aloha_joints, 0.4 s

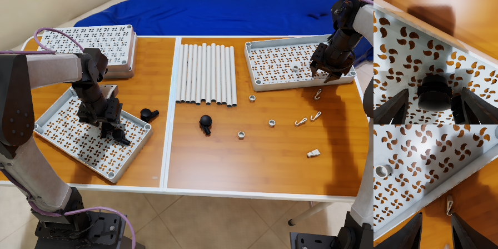R joints -1 138 121 -69 0 28, 485 -315 65, 7 0 -100, -48 -88 -4, 33. L joints 1 103 59 -47 0 -1, 291 314 32, -3 0 -100, 3 -100 0, 59. Camera -73 2 704, 49 9 -87, 10 -99 -5
[0.012, 1.806, 1.030, -0.826, 0.001, -0.020, 0.66, -0.017, 2.406, 2.106, -1.202, -0.007, 0.491, 0.37]

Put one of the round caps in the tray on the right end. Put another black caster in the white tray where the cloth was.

[-0.036, 1.705, 1.166, -1.019, 0.001, -0.096, 0.67, -0.045, 2.356, 2.061, -1.270, -0.007, 0.425, 0.37]
